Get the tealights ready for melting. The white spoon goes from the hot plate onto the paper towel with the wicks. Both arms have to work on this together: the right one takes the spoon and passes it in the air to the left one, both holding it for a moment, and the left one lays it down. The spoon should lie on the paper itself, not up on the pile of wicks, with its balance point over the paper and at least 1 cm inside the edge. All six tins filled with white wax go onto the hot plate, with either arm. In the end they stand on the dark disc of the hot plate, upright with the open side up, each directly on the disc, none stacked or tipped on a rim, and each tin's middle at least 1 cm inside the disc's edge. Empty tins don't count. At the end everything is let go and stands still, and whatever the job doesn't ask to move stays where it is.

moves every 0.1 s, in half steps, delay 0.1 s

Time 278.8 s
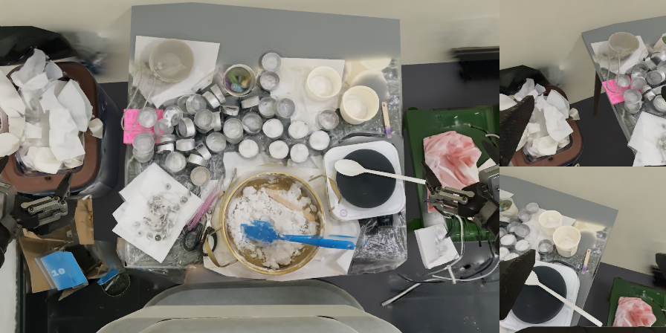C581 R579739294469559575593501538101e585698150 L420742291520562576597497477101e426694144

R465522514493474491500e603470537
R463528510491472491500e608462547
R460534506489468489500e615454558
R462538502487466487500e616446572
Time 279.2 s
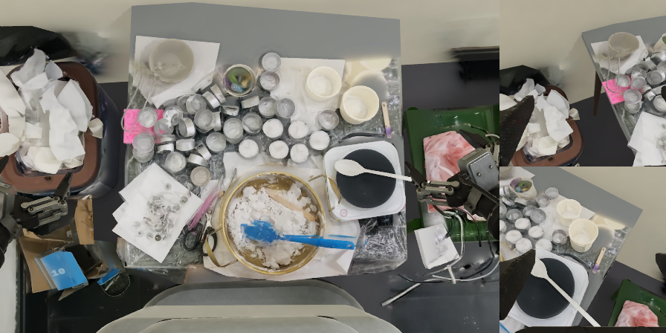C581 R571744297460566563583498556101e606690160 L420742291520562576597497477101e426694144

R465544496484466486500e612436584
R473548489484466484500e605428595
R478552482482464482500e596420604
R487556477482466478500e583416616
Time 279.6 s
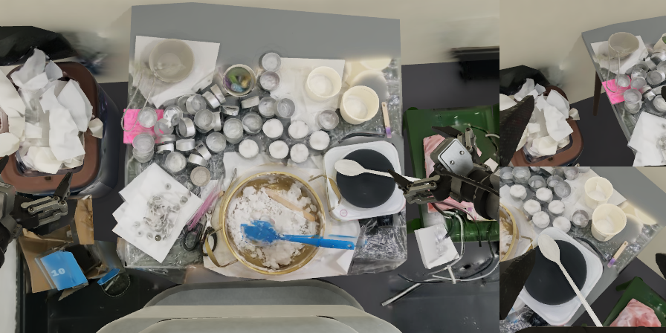C581 R565753295454577544566497575101e627677179 L420742291520562576597497477101e426694144

R497556476481466476500e569414621
R505556471481468476500e554412627
R519550476483470476500e538410629
R527548473483470474500e524412628
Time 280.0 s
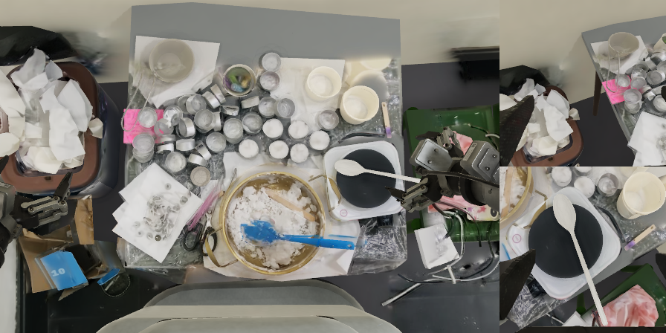C581 R566764291461589523547497588101e639659204 L420742291520562576597497477101e426694144

R536544478483474474500e509418624
R540538482485476473500e497424617
R545532487489478473500e486430608
R547524491491480475500e478436597
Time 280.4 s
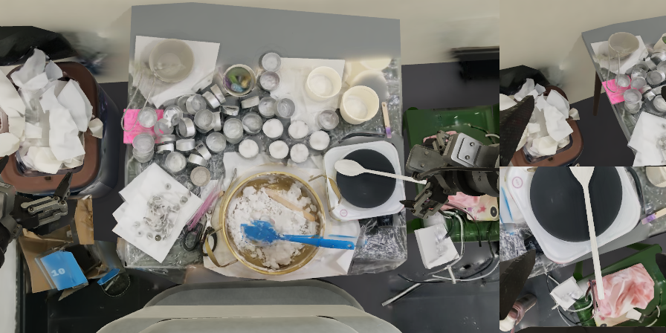C581 R573771287476597508530500595101e639644228 L420742291520562576597497477101e426694144

R546516497492482479500e475446583
R540512502494486483500e474454571
R533508504496488484500e476464557
R524504501497492488500e480476540
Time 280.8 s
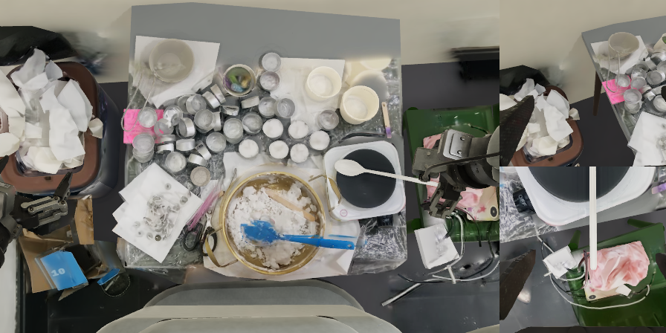C581 R581774287489599501520501598101e635634242 L420742291520562576597497477101e426694144

R514502502497496494500e488486523
R508502501e495496509
hold
hold
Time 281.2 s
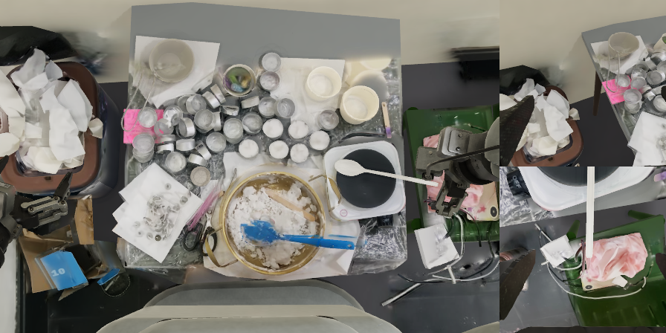C581 R583774287492600500518502598101e633632246 L420742291520562576597497477101e426694144

hold
hold
R498506500500500500460
R498514498500500500460
R498528496500500500460
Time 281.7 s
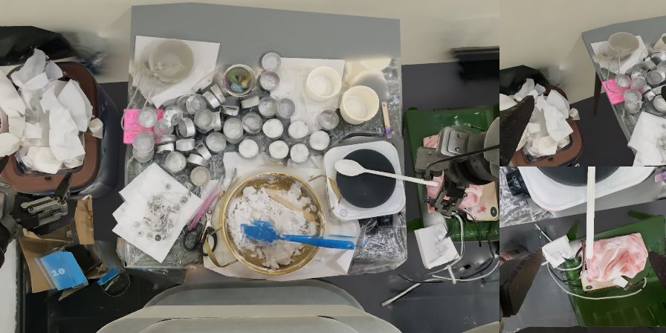C581 R583776287492600500518501598072e633632248 L420742291520562576597497477101e426694144

R498538496500500500460e484506540
R500542496500500500462e481508544
R501542494500498500475
R501532494498500500489
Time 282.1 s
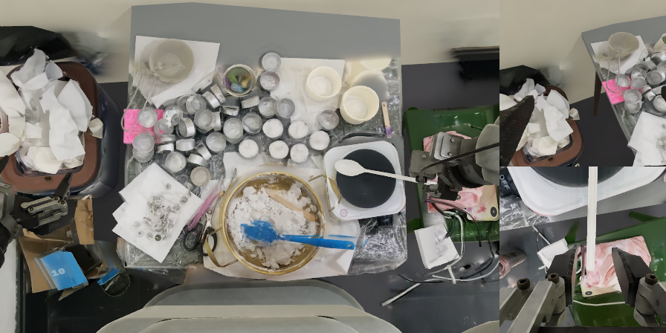C581 R582783286492600501518501598025e630634254 L420742291520562576597497477101e426694144

R500522496
R498510502
Re495496509
hold
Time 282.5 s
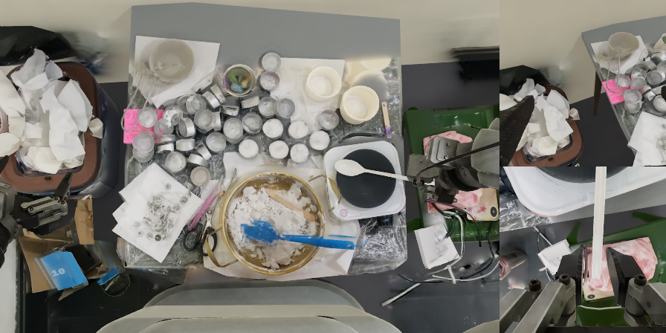C581 R582786286492600500518502598023e629636257 L420742291520562576597497477101e426694144

hold
hold
hold
R500500502502500500477 L516504498500504502460
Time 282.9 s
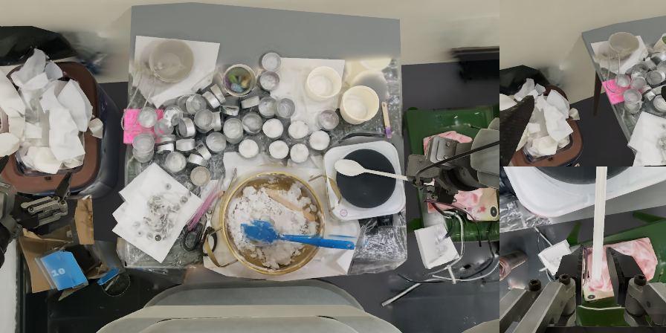C581 R582786286492600500518502598023e629636257 L420742291520562576597497477101e425693144

R500500500502500500477 L534508498500510504460
R500500498500500500487 L574514496501520508460e461468496
R500500498500500500495 L602520495502528514471e448466500
R500494500500500500495e493488509 L628526490502536514482
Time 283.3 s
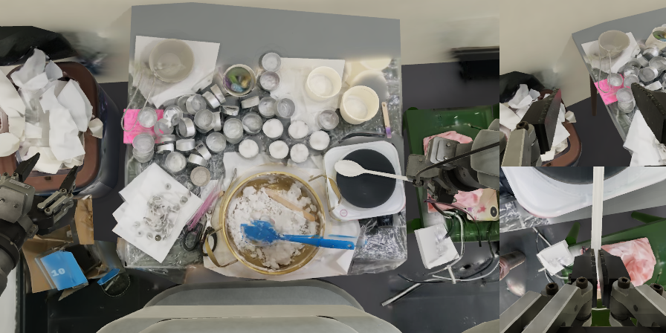C581 R582786286492600500518501598007e629635257 L432745290524563574594505466051e420691144

R500488500500500500495e493482507 L636524491503536512492
R488472503502494500495 L636524491503536512500
R474460503502492500495 L636520493505536511500
R441458510506480497495 L632518492505536510500
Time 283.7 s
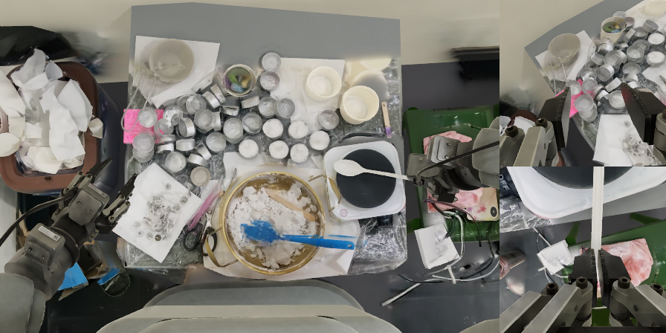C581 R580781286491600501515501599007e626631260 L457751289535564568581516444043e411691149

R415462513508470495495 L627518488503534508500
R391464514510464497495e436470577 L617516487500532504500
R385468513510462499495e423470585 L615514487498532500500
R384470511510460499495 L609516486496532502500
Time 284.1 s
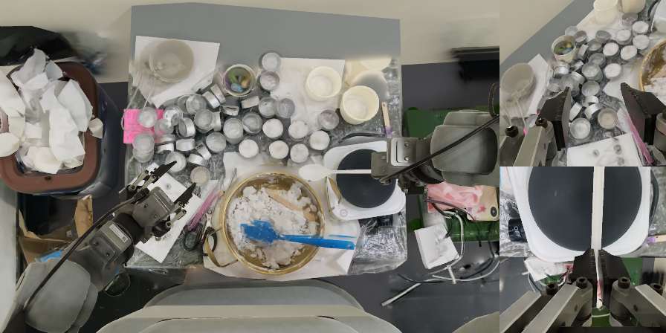C581 R560774290492600506492493599007e616626270 L481755286547566559565519427043e404700160

R385472515510460499495 L607516486496530502500
R389472514510462499495e407476568 L603512487496530502500
R393472516510464499495e400470561 L597514485496528502500
R423480510508472499495 L570508492500520502500e525548544
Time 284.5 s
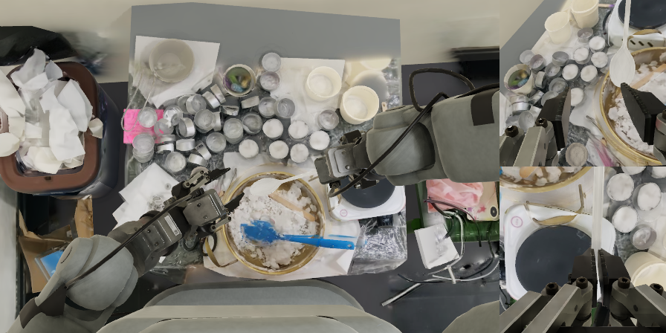C581 R537768293491599511465487593007e601621283 L501758283556569546548518414043e402710174

R447486510506482501495 L548506495500514500500e532536521
R478494504504492500495e467484512 L524504497498506498500
R494498501e479486506 L508502501
hold
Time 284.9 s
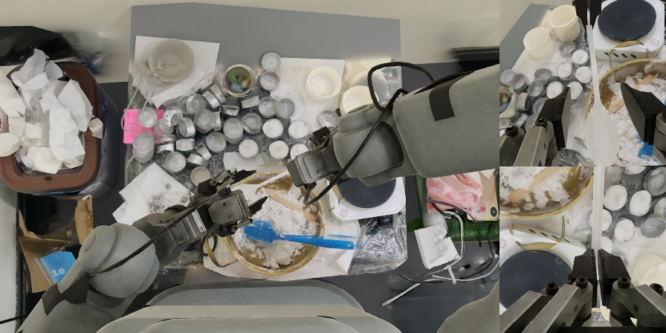C581 R531766294490599513458484589007e592619288 L507759282558569543543518412043e405716178

hold
hold
L506508501500500500477
L513512505500500500477
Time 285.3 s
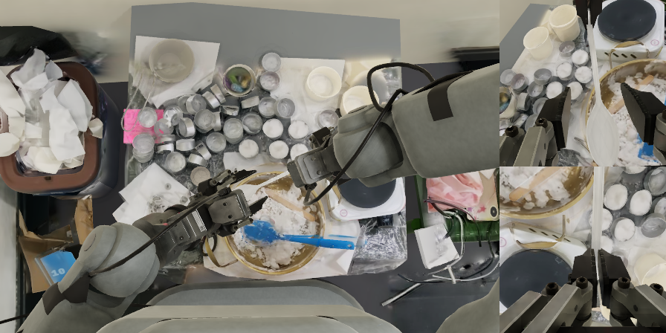C581 R531766294490599513458484589007e591618288 L507759282558569542543518412036e407717179

L521522512502500500484
L528530517e548526495
L524528514e551522488
L517520508500498498500
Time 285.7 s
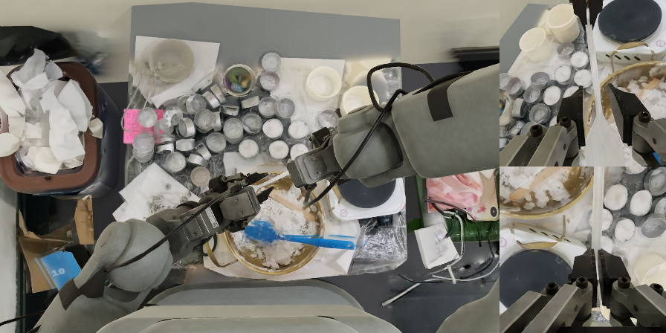C581 R531766294490599513458484589007e591618288 L512764284559569543543518412021e412720179

L505510508
L500504502
hold
hold
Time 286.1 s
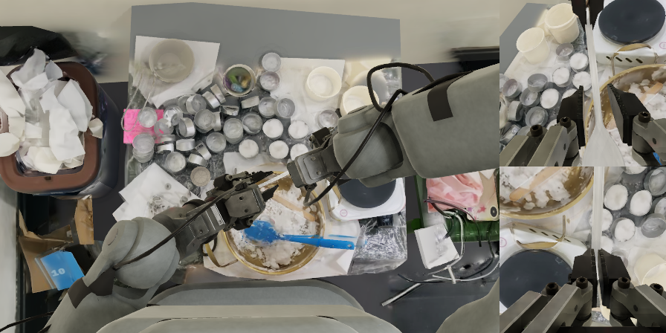C581 R531766294490599513458484589007e591618288 L513765285558569543544518412021e415721178

L500500500500500500480
L500500500500500500480
L500500500500500500489
L500500500500500500493
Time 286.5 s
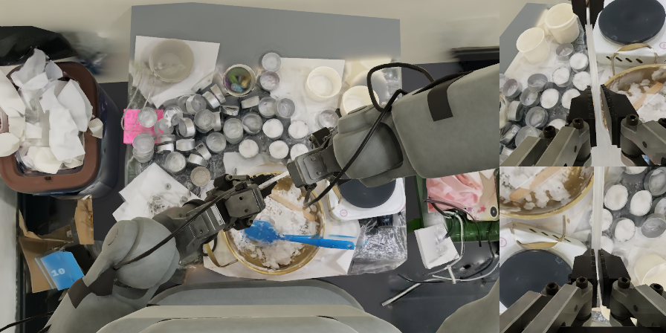C581 R531766294490599513458484589007e591618288 L513765285558569543544518412009e415721178

L500500500500500500493
L500500500500500500493
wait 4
R500500500500500500540
R500500500500500500540
R500500502500500500536
R500500502500500500517
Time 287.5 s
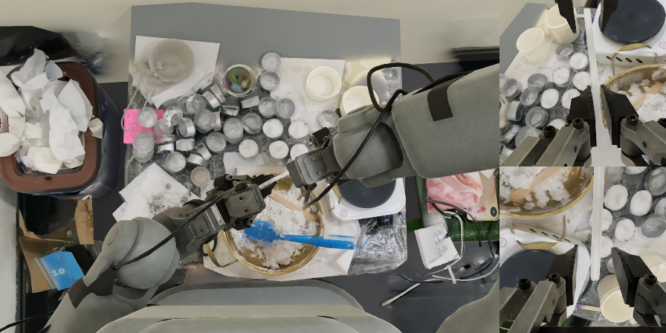C581 R531766294490599513458484589044e591618288 L513765285558569543544518412008e415721178

R500500500500500500506
hold
hold
hold
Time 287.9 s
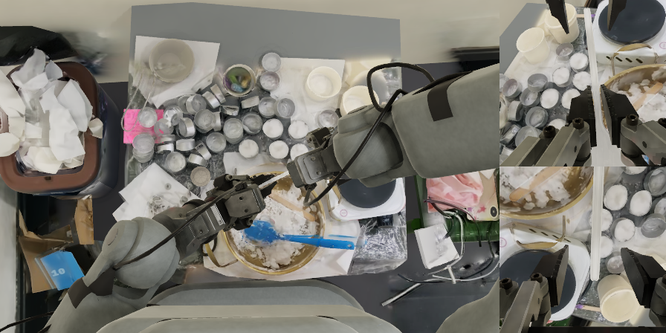C581 R531766294490599513458484589049e591618288 L513765285558568543544518412008e415720177

hold
L496500498
L494500497
L473500489500498500493
Re472480505 L454498481e497468450
R500500502498504500500e466478506 L423502480496482500493e513454418
R503500506500506500500 L406504486492466499493
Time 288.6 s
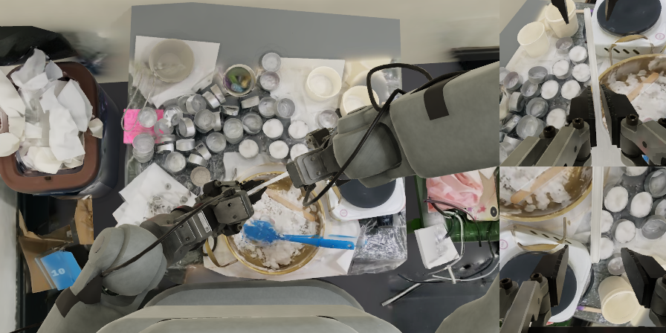C581 R531766294490599512459484590049e589617289 L504766282557569546548518414008e416715169

R498500514498522498500 L394508491489450495493
R494500521496540496500e475498511 L387510500487438493493
R488510534494554497500e468508518 L387520496487434493493
R490518539494560497500 L387524494489432493493
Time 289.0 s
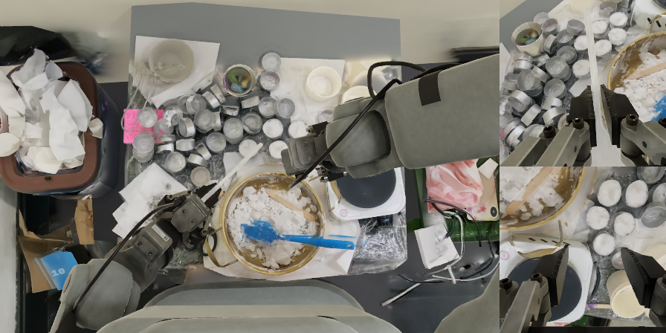C581 R529767297494599510484489598049e587619290 L483768283538570560579509439008e428704151

R491538543494564497500 L392538486491432493493
R488554541492566499500e461548532 L393550479495432494493e574450456
R488564541490566499500e447544534 L398562473497434494493e556462474
R487564548494566499500 L406566470497438494493
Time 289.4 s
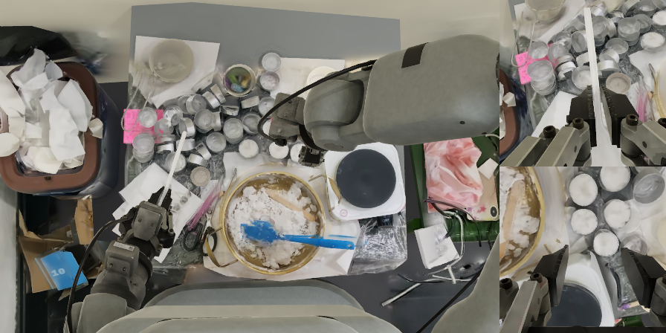C581 R527776305499600504531496595049e583629295 L460775281509570571599503484008e445696141

R489562545494564501500 L423568478495450494493
R486560540494560503500e470550519 L438568485498462498493e499518510
R490546535498546502500e466528516 L461548496500480500493e473520511
R497532528500528500500 L485536496498492500493
